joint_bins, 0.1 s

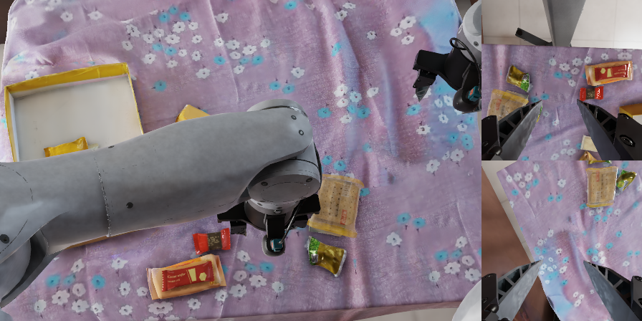R joints 54 -63 -121 -105 6 -32 4, 294 -444 157, 0 0 -100, 71 71 0, 65. L joints 7 -92 17 -91 7 -17 -75, 257 -115 89, -8 4 -100, 35 94 1, 56. Camera 100 2 825, 34 -17 -93, -44 -90 0

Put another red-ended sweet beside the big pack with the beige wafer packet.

128 128 128 128 128 128 128 202 122 132 133 129 121 131 131 175
